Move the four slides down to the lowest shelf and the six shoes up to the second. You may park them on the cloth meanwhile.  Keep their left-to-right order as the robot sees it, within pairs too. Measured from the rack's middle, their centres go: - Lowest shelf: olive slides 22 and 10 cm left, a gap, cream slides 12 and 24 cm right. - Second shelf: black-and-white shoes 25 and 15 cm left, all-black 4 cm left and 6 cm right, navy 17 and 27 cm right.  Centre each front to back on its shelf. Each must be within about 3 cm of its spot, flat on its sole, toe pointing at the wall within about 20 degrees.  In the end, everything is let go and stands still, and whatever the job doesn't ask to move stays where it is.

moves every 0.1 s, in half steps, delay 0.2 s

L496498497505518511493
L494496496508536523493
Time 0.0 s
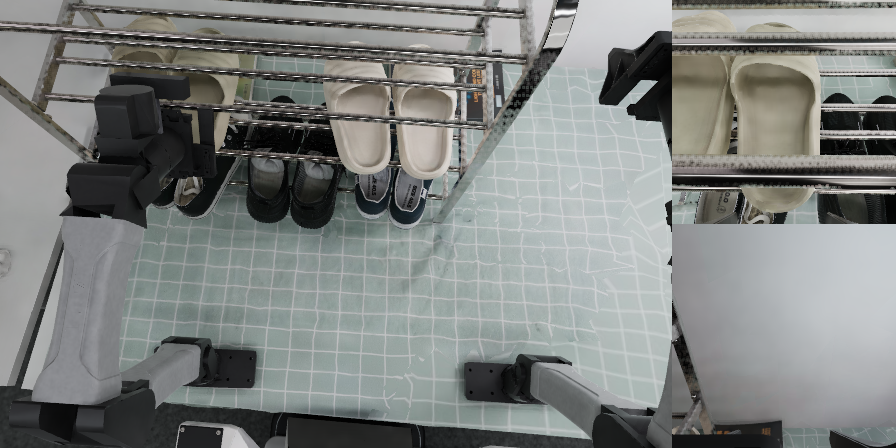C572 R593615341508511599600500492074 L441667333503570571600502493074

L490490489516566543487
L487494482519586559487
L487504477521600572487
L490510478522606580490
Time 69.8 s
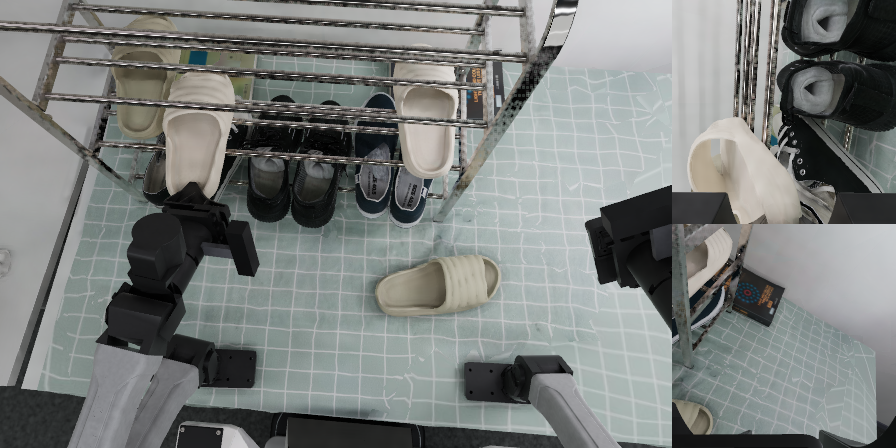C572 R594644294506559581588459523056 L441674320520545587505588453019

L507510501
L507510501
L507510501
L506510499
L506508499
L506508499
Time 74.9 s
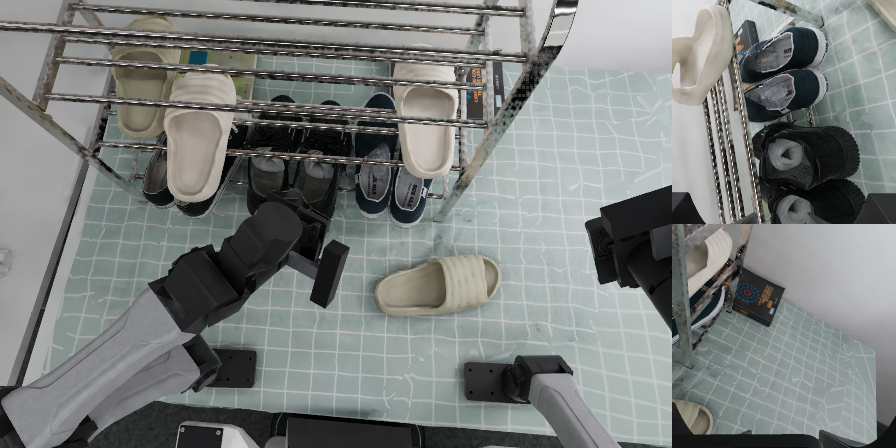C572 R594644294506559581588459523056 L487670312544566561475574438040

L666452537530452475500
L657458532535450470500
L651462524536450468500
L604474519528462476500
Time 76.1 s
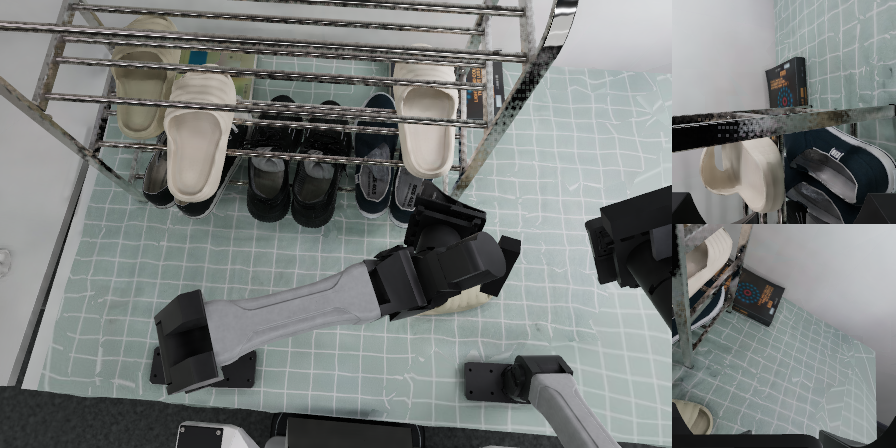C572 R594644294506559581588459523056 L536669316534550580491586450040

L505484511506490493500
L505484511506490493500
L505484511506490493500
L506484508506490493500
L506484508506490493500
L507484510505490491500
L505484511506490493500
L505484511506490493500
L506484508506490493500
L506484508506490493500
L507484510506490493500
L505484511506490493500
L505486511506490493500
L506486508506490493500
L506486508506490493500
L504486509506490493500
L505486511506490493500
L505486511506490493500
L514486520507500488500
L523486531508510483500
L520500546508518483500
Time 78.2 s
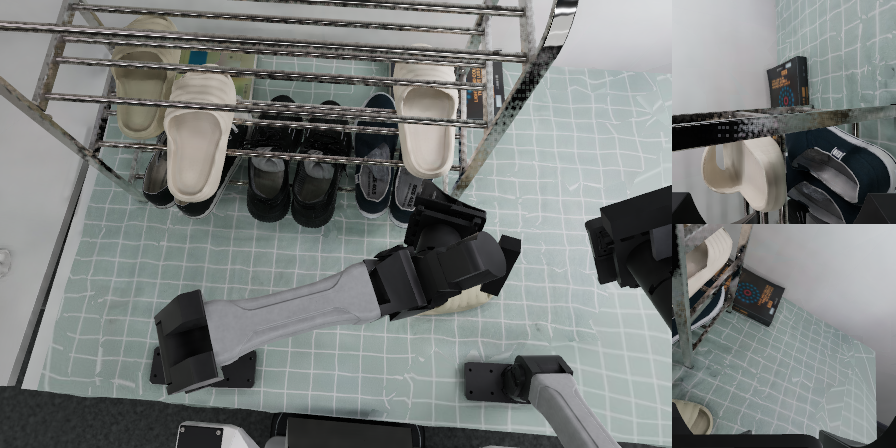C572 R594644294506559581588459523056 L536668316534549580492586450040

L507508557507522486500
L504510560506516488500
L513506556504508489500
L526484550507504486500
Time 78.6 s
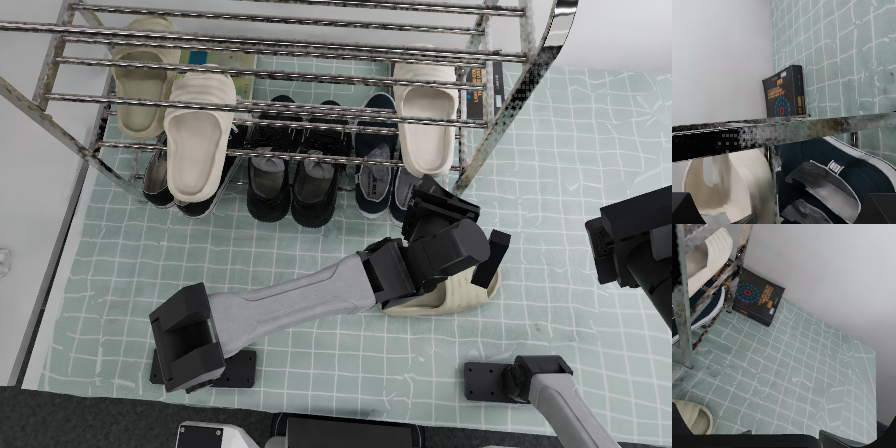C572 R594644294506559581588459523056 L537675322541549577490586451040

L533476546507500486500
L530484541506498490500
L526490536506496493500
L515492528505496496500
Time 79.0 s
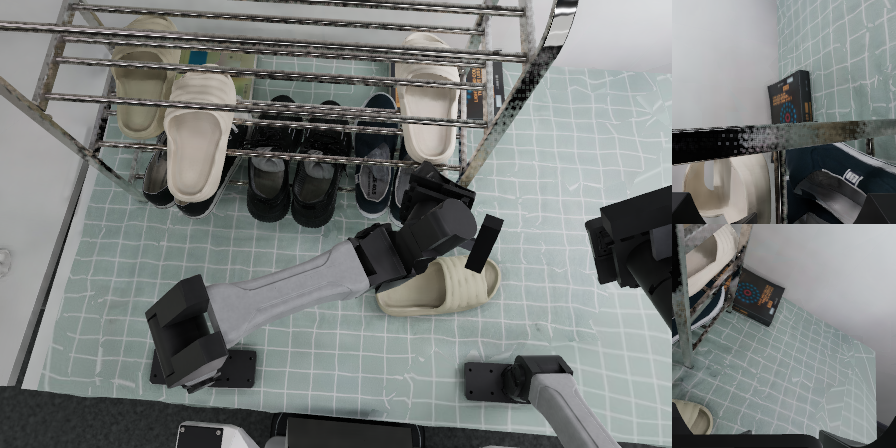C572 R594644294506559581588459523056 L539675327546546576492587452040

L511490524505496496500
L508490523503496496500
L508490523503496496500
L508490521503494496493
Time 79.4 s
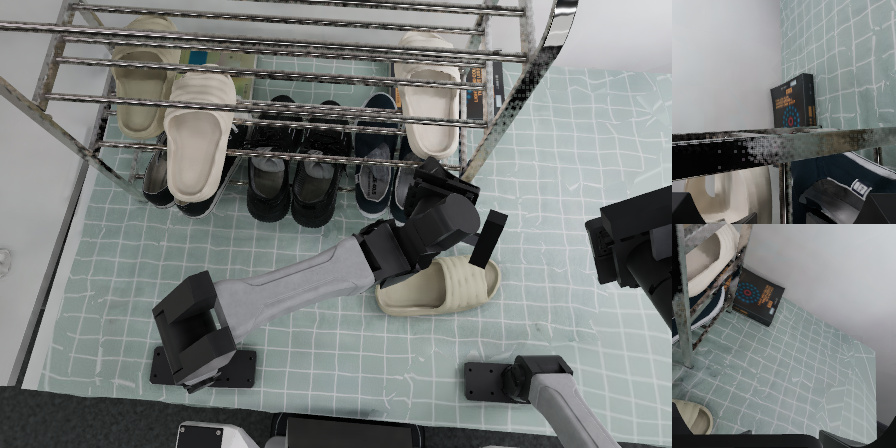C572 R594644294506559581588459523056 L540675329546545576493588452040

L508490521503494496493
L507492519504494498487
L507496519504494498487
L505496520504494498487
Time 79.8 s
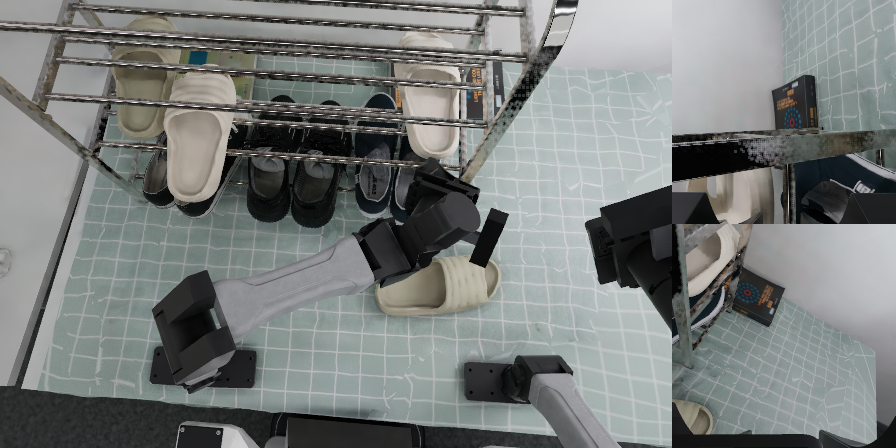C572 R594644294506559581588459523056 L540674329547545576493588452028

L507494519504494498491
L505494520504494498491
L505494520504494498500
L507494519504494498500
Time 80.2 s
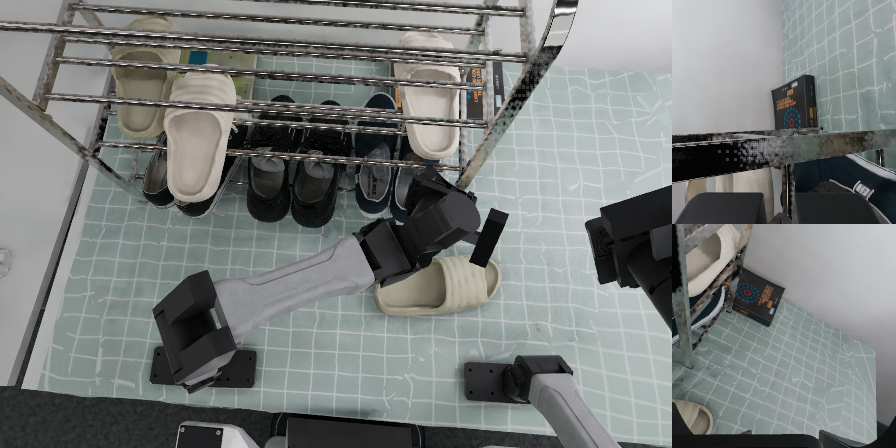C572 R594644294506559581588459523056 L540675329547545576493588452000

L507494519504494498496
L507494519504494498500
L505494520504494498500
L505492520504494498500
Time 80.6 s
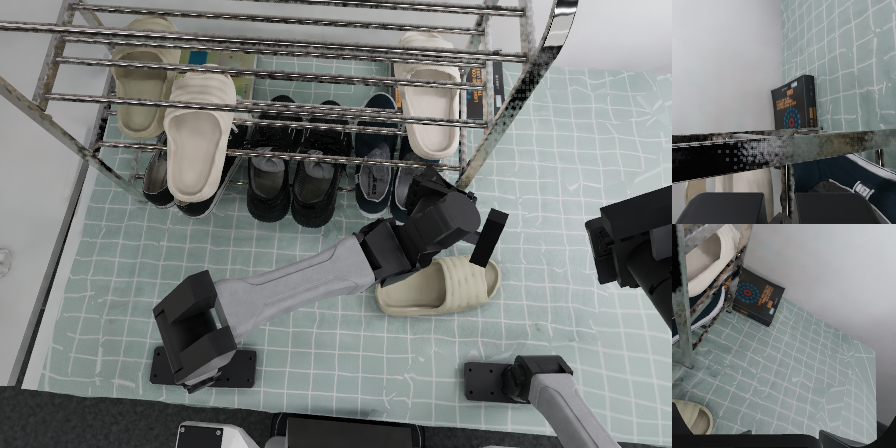C572 R594644294506559581588459523056 L540675329547545576493588452000

L503492516504494498500
L495490504506492499500
L491488495509492500500
L490480483513492500500
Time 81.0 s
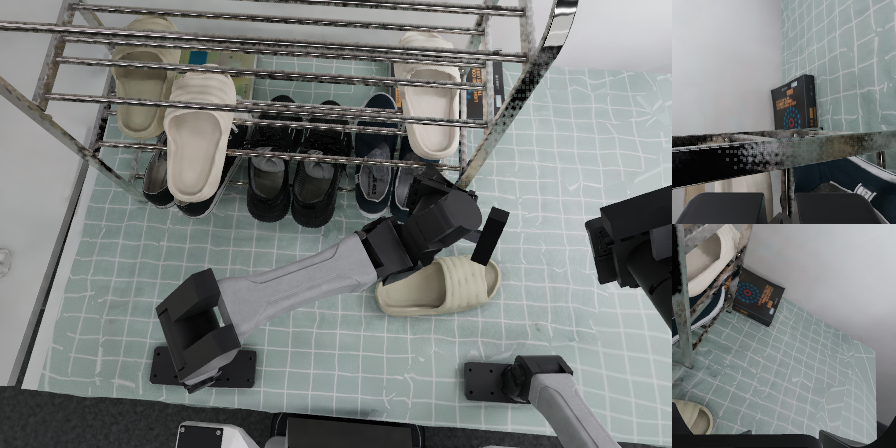C572 R594644294506559581588459523056 L541675330546545576493588452000

L486476471515492499500
L488480470511494499500
L489476476505496497500
L487466491506494495500
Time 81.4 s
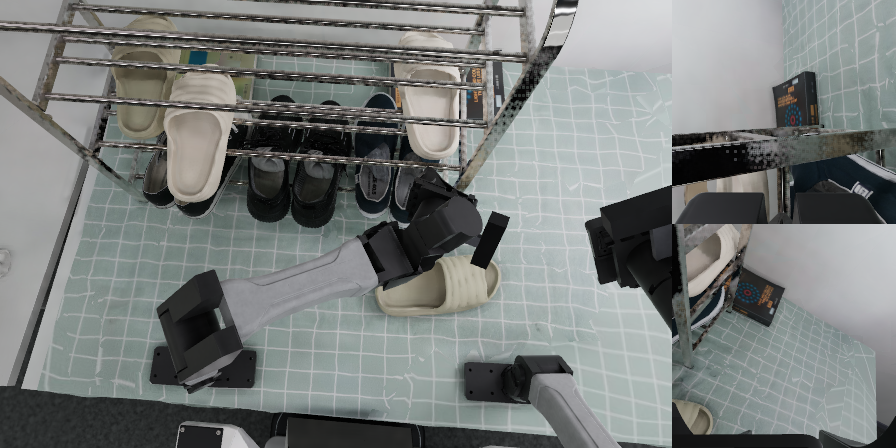C572 R594644294506559581588459523056 L541677328545544578492589454000

L483464497506492493500
L483464497506492493500
L483464497506492493500
L483464497506492493500
L483464497506492493500
L483464497506492493500
L485468496506494493500
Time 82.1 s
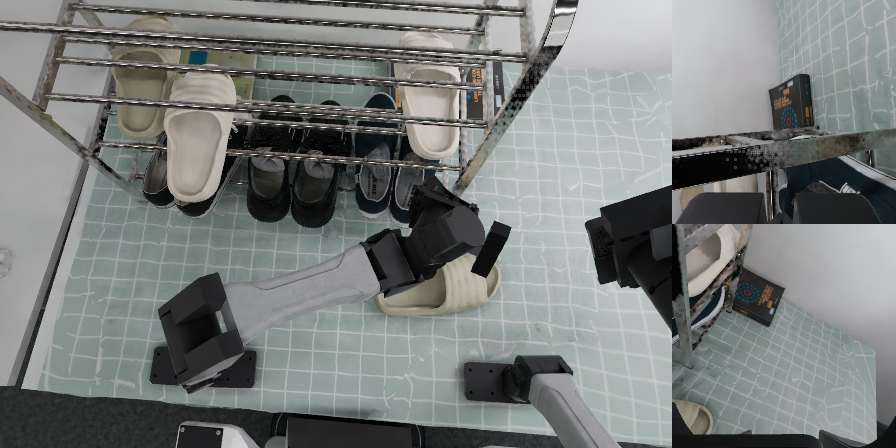C572 R594644294506559581588459523056 L541677327545544578491589455000

L491478495503496496500
L496494495
L501506497
L503508496
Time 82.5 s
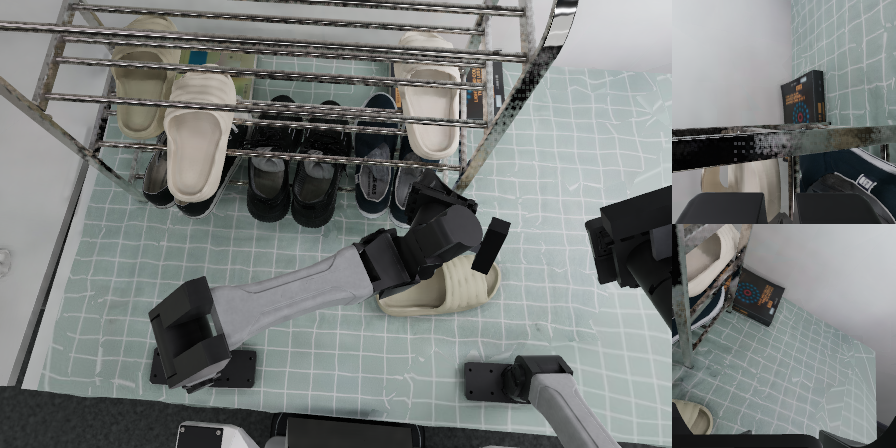C572 R594644294506559581588459523056 L539672327544541580495590457000

L503510496
L503510496
L503510496
L503510496
L503510496
L503510496
L503508496
L502508499
L500508500
L500508500
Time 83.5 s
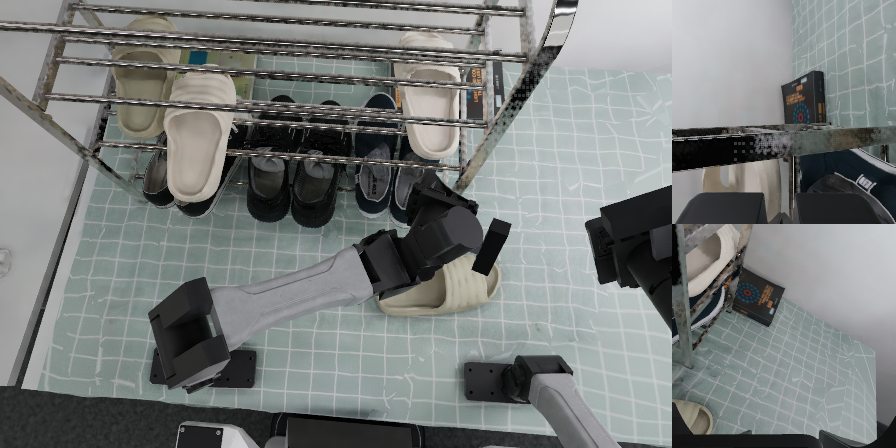C572 R594644294506559581588459523056 L539672326544540580495590457000

L500508500
L500508500
L500508500
L477526493487506510540
L453544485476514520540
L403542473461524530540
L360528462451530532525
R481506502493482494493 L327504462448528522507
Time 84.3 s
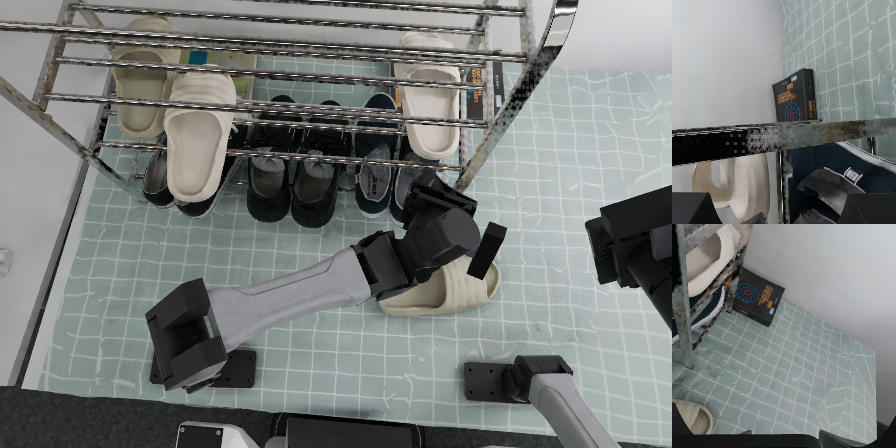C572 R594644294506559581588459523056 L537675324544547576489587453038

R462512505488466488493 L318492456447526514500
R421522520477436475487 L320500448449522509500
R387532531469412468488 L327512442450520506500
R366536548468404455493 L330522439453510500500
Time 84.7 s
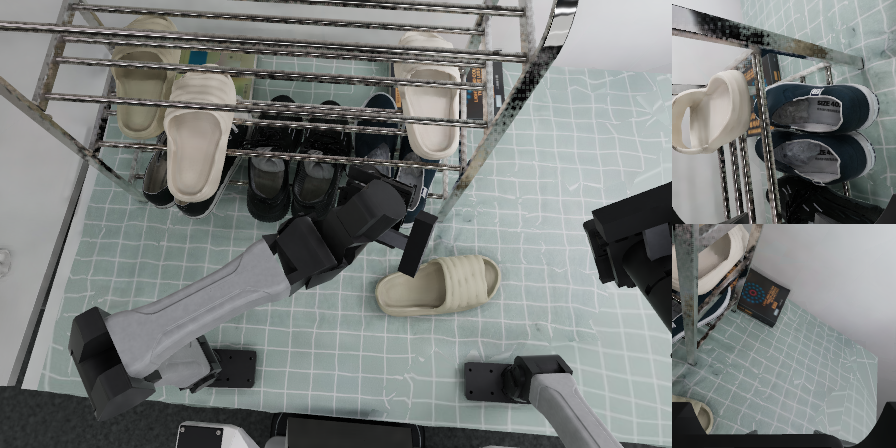C572 R591644294501560580584457532045 L509670322545564563481575437054

R362538559471406447500 L330520439458502495500
R351530582488418442500 L335512441469490490500
R349520602504432438500 L343502444478484486500
R369514617518460439500 L345498449489472485500
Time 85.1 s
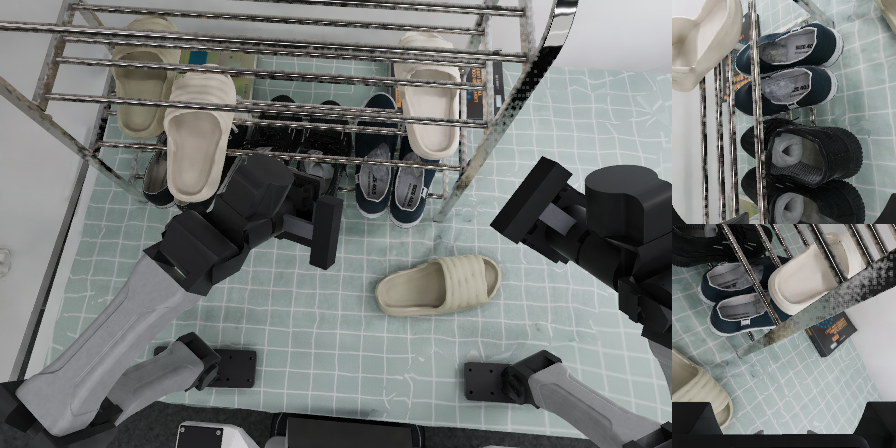C572 R567651303478576561547453575036 L478667317544571554489564424054

R387504631531480443500 L343494457496464486500
R432506605525498459500 L346492464506458493500
R467512571516506473500 L348490472512456497500
R495498536511506486500 L347476486525456506500
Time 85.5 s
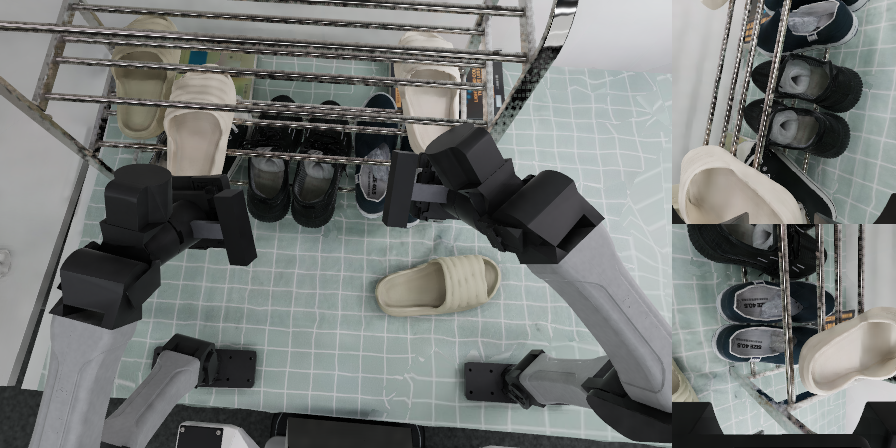C572 R544659319487582555509445583035 L447662312534568565516564425054

R502484519511504495500 L339460501535456514500
R501480515511502499500 L345460505534462520500
R498482514509502500500 L346460506532466525500
R497482512507500501500 L390470506522476518500
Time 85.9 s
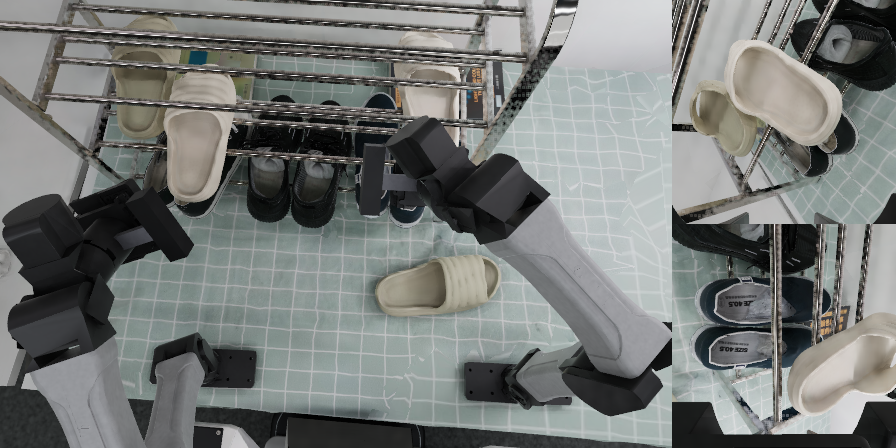C572 R542662324496582557505443582035 L418658307505561579540572443054

R494482512507500501500 L427482504512486512500
R494484512507500501500 L466488512508498507500
R494486512507500501500 L483492515506504504500
R496488511 L488494517506506504500
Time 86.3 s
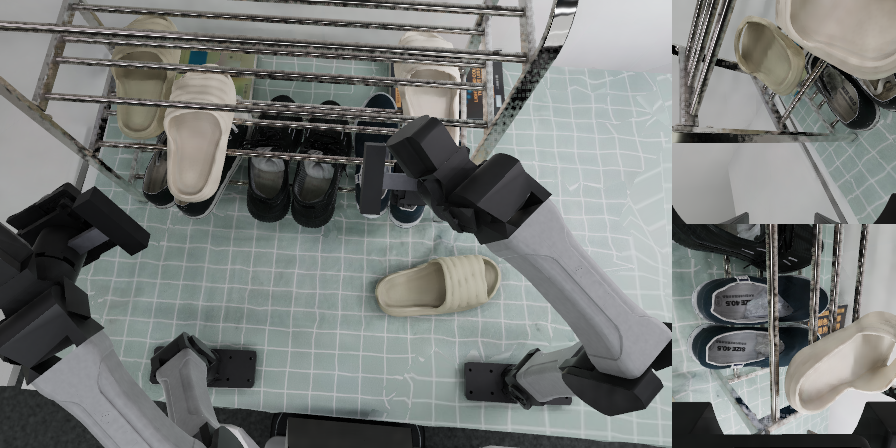C572 R542662324496581558505442581035 L400654304484553583545579458054

R496488511 L491494518504506505500
R496488511 L491494518504506505500
R496488511 L491494518504506505500
R496488511 L490494516504506505500
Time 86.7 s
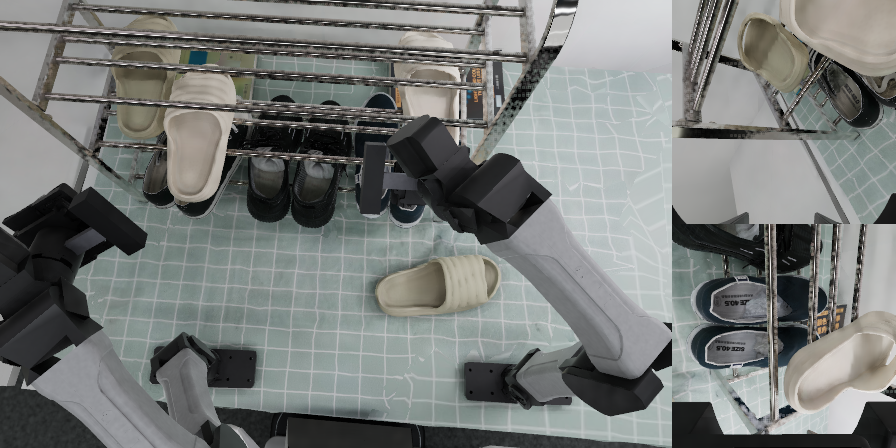C572 R542661324496581558505442581035 L400654304484553583545579459054

R495490509 L491494518504506505500
R495492509 L490494516504506505500
R496496506 L491494518504506505500
R497496504 L491494518504506505500
R497498504 L490494516504506505500
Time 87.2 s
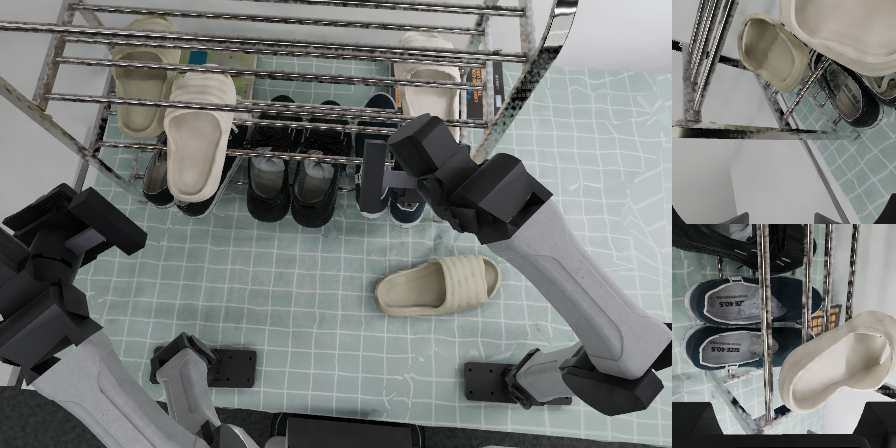C572 R542660325496580560506440580035 L400654304484553583545579459054

R497498504 L490494516504506505500
L490494516504506505500
L491494518504506505500
L491494518504506505500
L492496515504506505500
L494496512504506503500
L494496510504504503500
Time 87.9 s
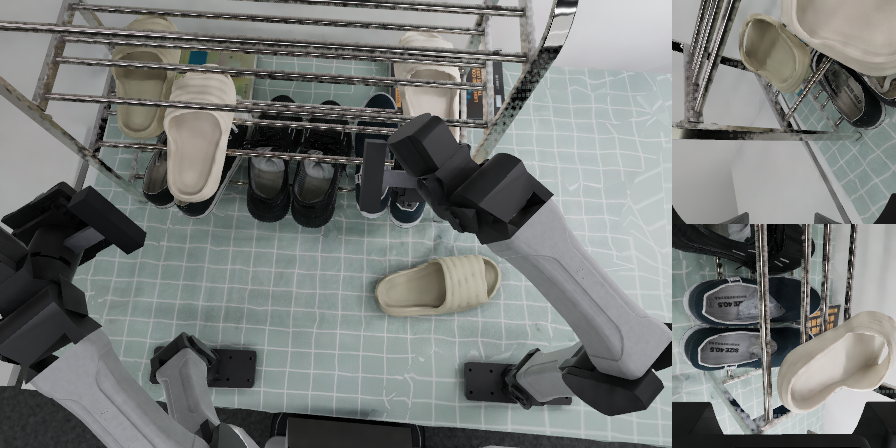C572 R542660325496580560506440580035 L399654304484552584545580459054

L494498510
L494498510
L494498510
L495498509
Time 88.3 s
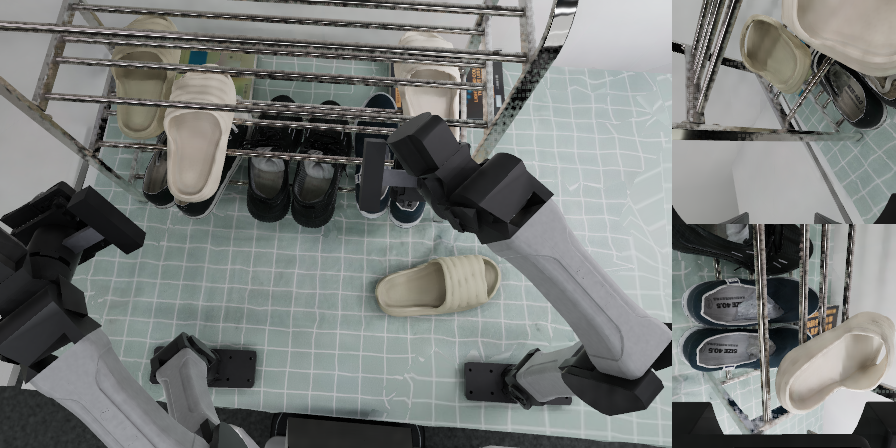C572 R542660326496579561506439579035 L399654304484552584544580459054

L495498509
L494498510
R498506510500498500500 L494498510
R494514520501494502500 L495498509
R490528531501494502500 L495498509
R490542536499494503500 L494498510
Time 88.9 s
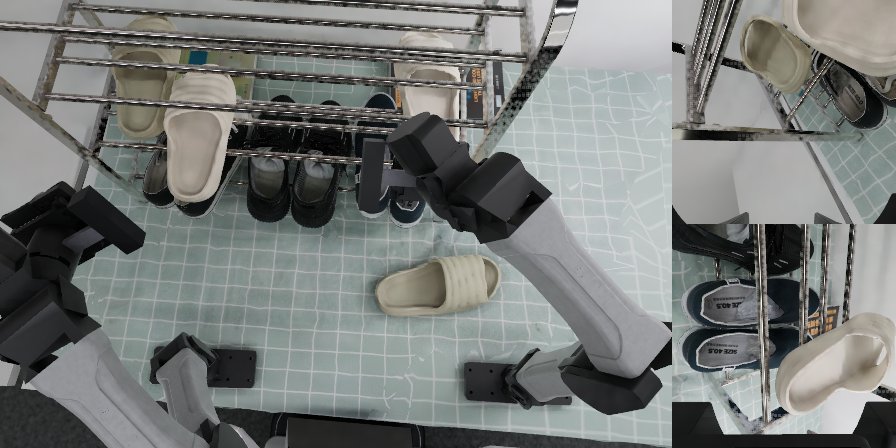C572 R541660326496579561505439579035 L399654304484552584544580459054

R495564536494494501500 L495498509
R496578533490494498500 L495498509
R495572527490494498500 L495498509
R494562520491496500500 L495498509
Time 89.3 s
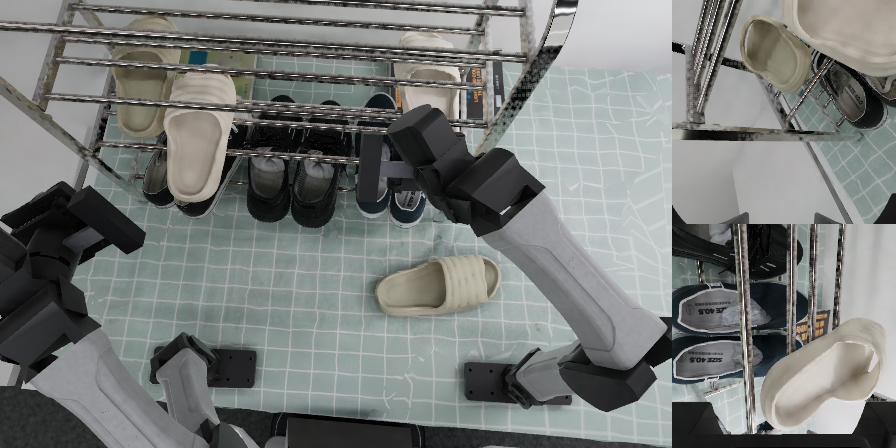C572 R541663332495577564505436577035 L399654304484552584544580459054

R496552515492496502500 L494498510
R499548512492496502500 L495500509
R501546506491498500500 L496502506
R502546504489498501500 L497504504
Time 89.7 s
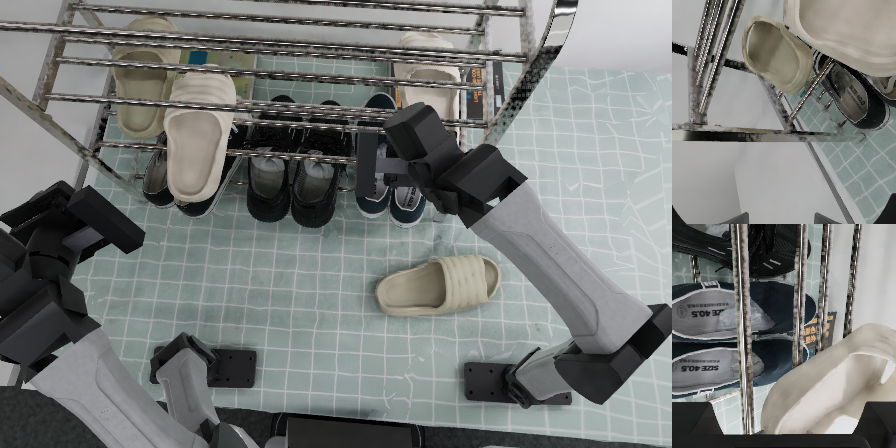C572 R540669336495577563503437578035 L399653305484551585544581460054

R502540499489498501500 L497504504
R503538496489498501500 L497504504
R504534494491498500493 L497504504
R504534494490498498493 L497504504
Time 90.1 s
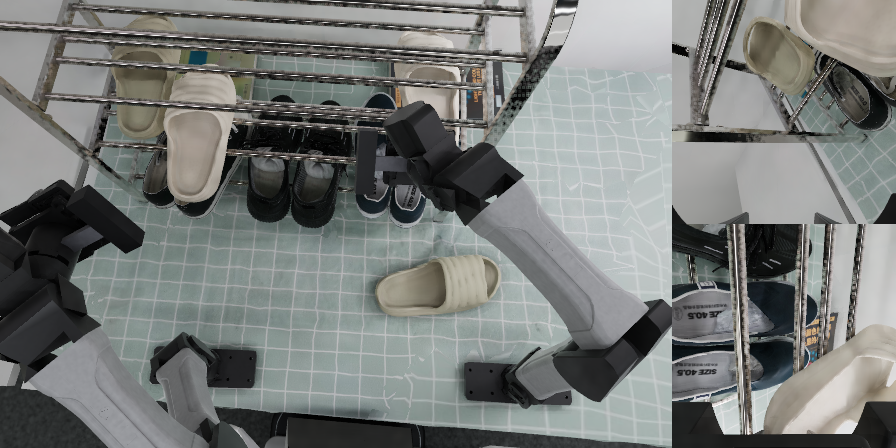C572 R540670337495578563504437578035 L399653305484550585543581460054

R504532494490498498487 L497504504
R501530493491498500487 L497504504
R503530492491498500488 L498504501
R503530492491498500492
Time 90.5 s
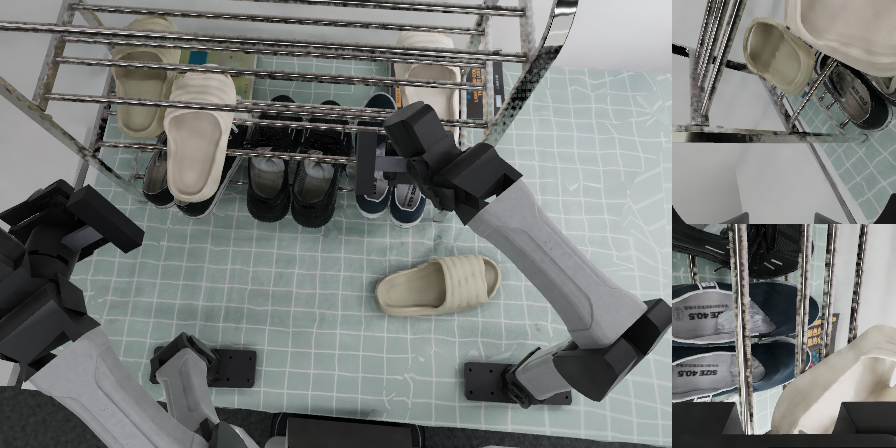C572 R540671337495578562503438578017 L399653306484550585543581460054

R503530492491498500492
R503528492491498500493
R503528492491498500495
R504524494491498500495
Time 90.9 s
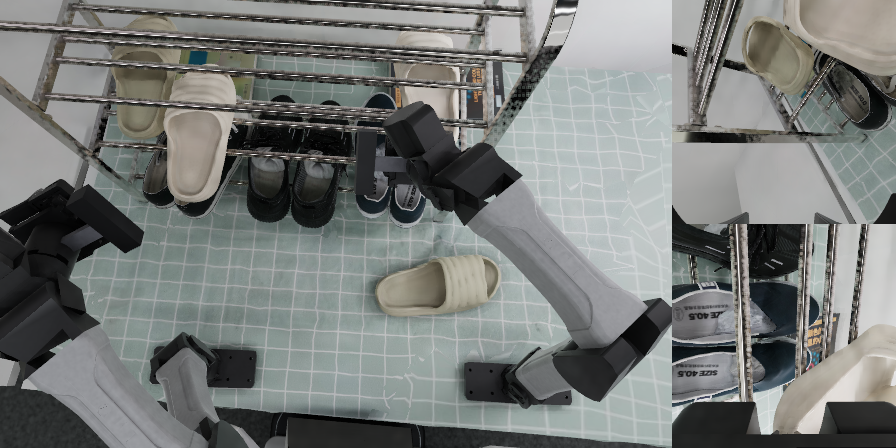C572 R540672337495578562503438578010 L398653306485551585543581460054

R501516478494502501491
R500510462495504503491
R502510439493506499491
R511512420491508495491
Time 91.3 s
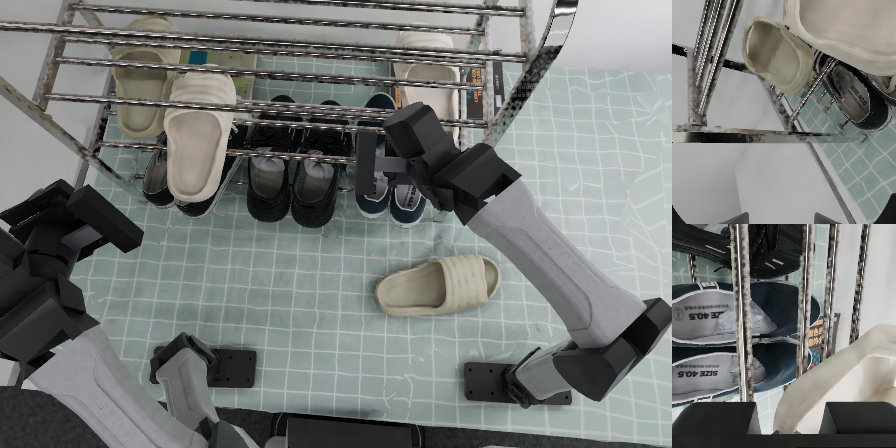C572 R540672337495578562504438578010 L398653306485551585543581460054

R508510404488506494491
R507508397488506494491
R508508404489504496491
R510506409489504496491
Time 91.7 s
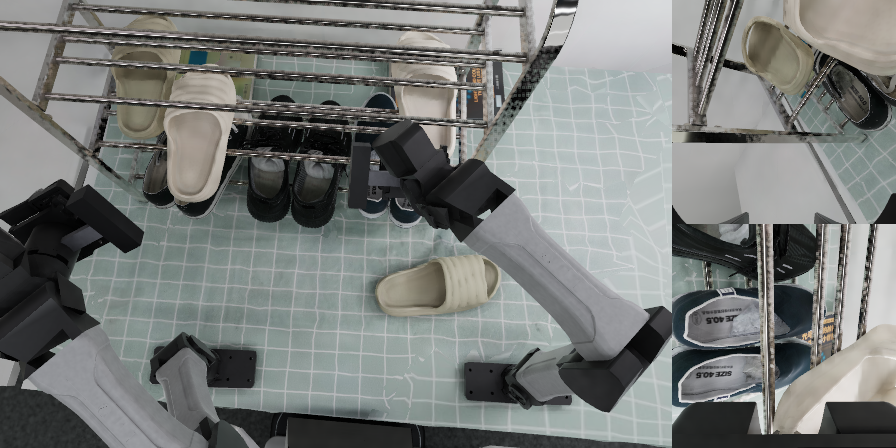C572 R538672331496577563505437578010 L398654306485551585543581460054

R509504430492502497491
R503500450493498499491
R510500464
R515500471
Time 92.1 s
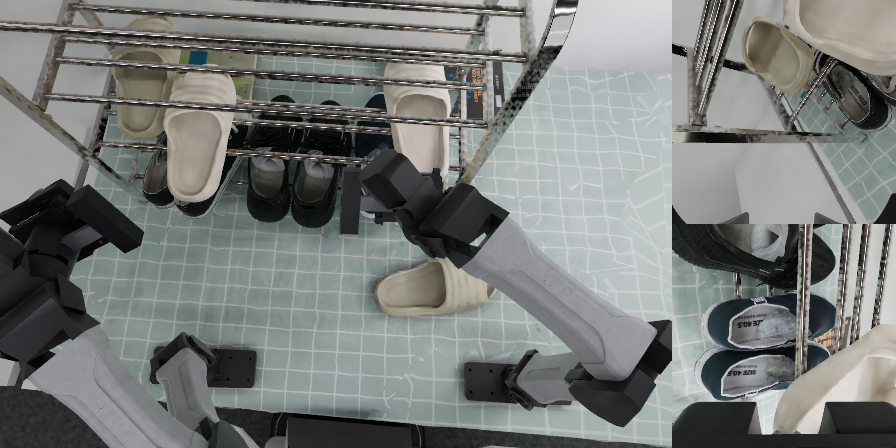C572 R535672322495578562504438578009 L398654306485551585543581460054

R515500471494502501491
R515500471494502501491
R515500471
R516500473
R516500473493500499491
R514500473
R514500478
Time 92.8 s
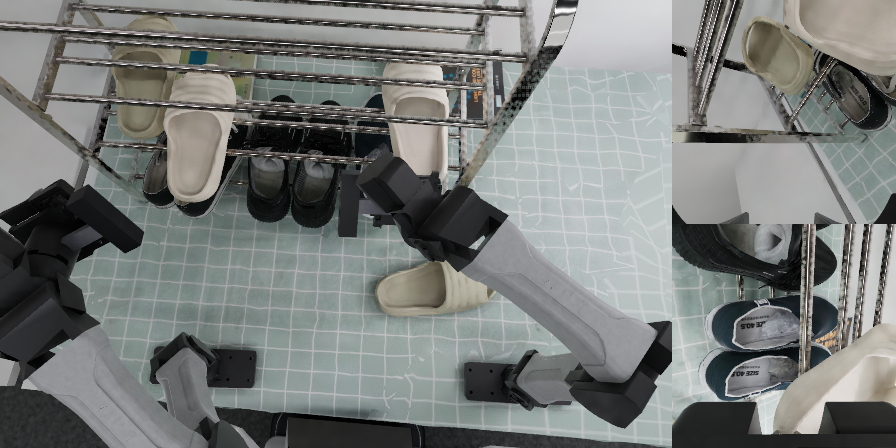C572 R534672321495578562504438578009 L398654306485551585543581460054

R514500478
R512500479
R514500478
R512500479
R512500479
R512500479
R512500479
R512500479
R511500481
R509502487
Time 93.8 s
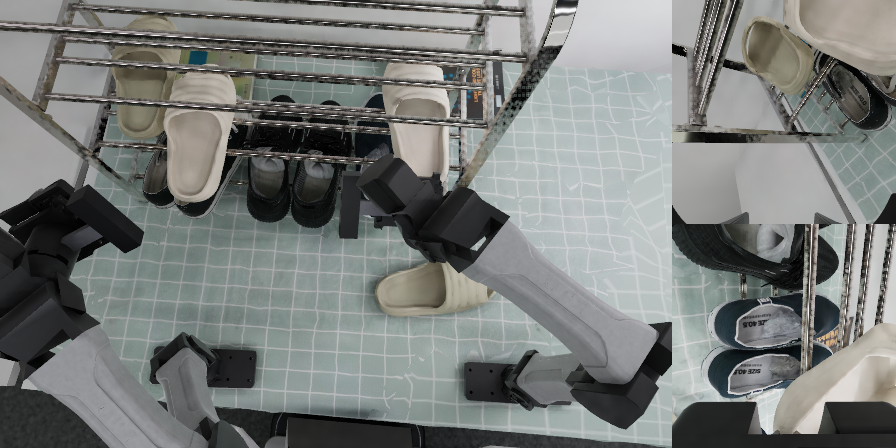C572 R535672320495579562504439579009 L398654306485551585543581460054

R504502494
R501504497
hold
hold
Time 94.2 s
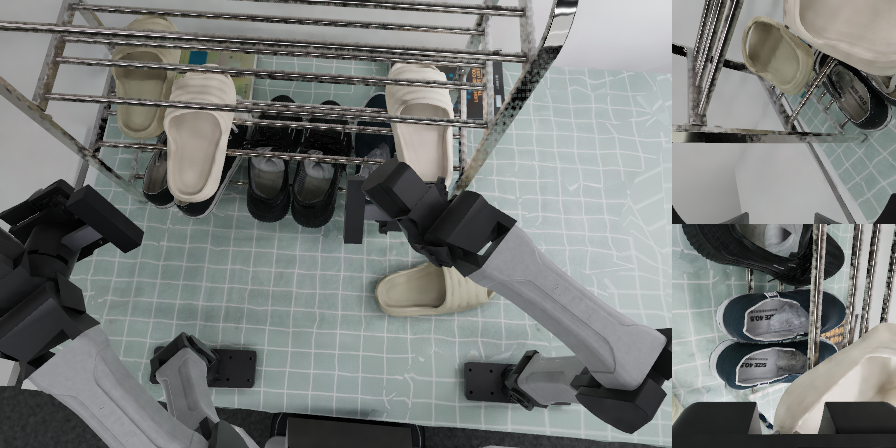C572 R536671318495580560504440580009 L398654306485551585543581460054

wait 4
R498502501500500500516
R498502501500500500516
R498500501501500502515
R496498502
R495496504
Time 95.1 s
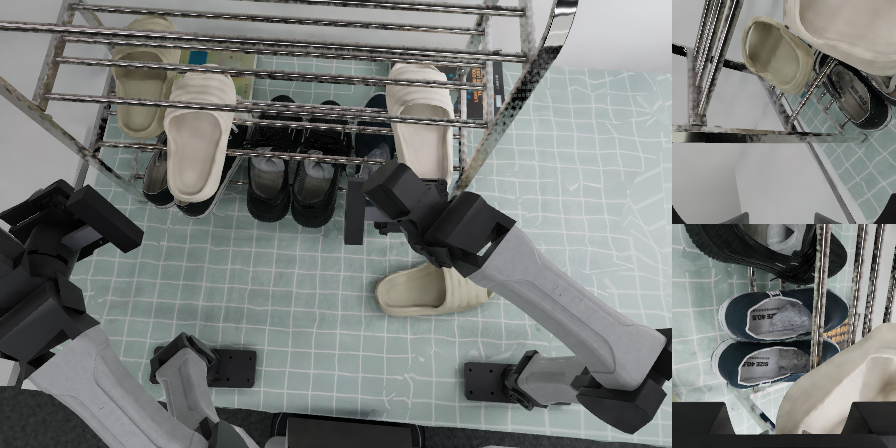C572 R537672318496580560503440580026 L398654306485551585543581460054

R495494504
R495494504
R495494504504500503527
R495494504504500503527
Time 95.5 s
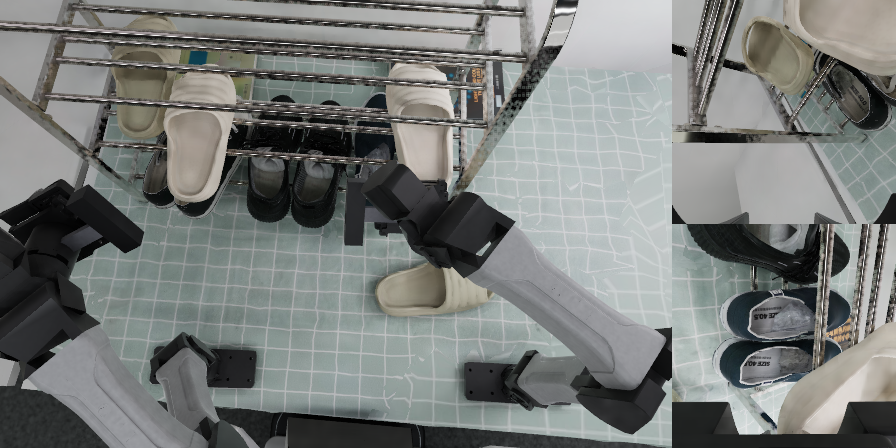C572 R537672318496580559503441580025 L398654306485551585543581460054

R495494504504500503515
R495492504
R496492506
R496492506
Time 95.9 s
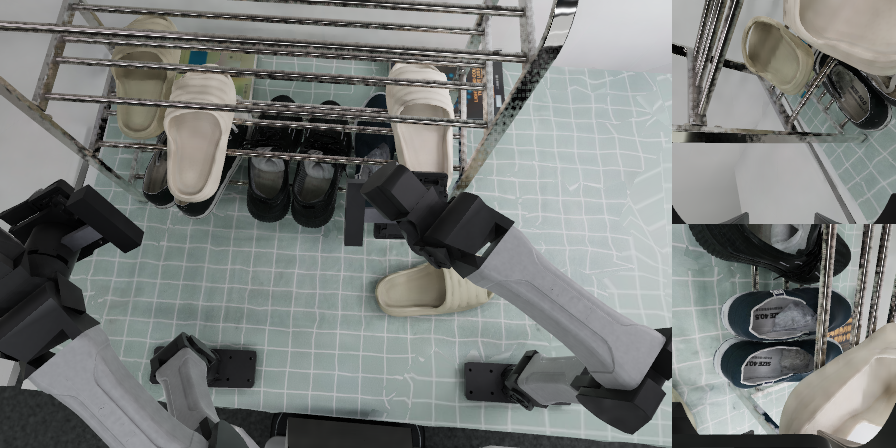C572 R537673317496580559503441581052 L398654306485551585543581460054

R496492506
R482482524519490511500
R466472540531478519500
R462464551553462528500
R459454559567450535500
R471460551573448534500
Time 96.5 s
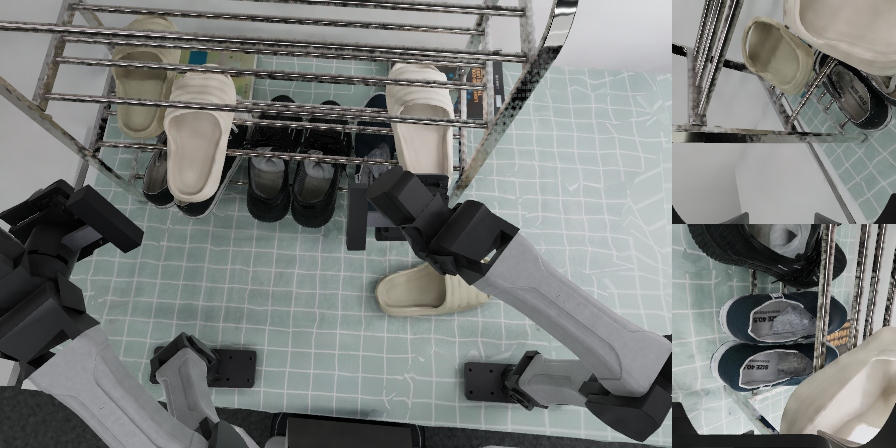C572 R536673318490577563501437577052 L398654306485551585543581460054

R479456554573450532500
R486468544555464523500
R491482533539474513500
R489480527526486508500
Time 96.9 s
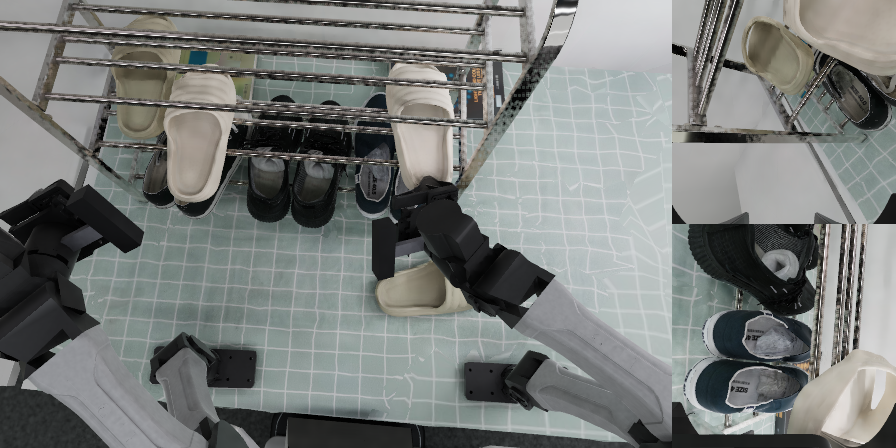C572 R537677320466557575494419559052 L398654306485551585543581460054

R493480523517492508500
R494478520512496506493
R497480517511498504493
R498484514508500503487
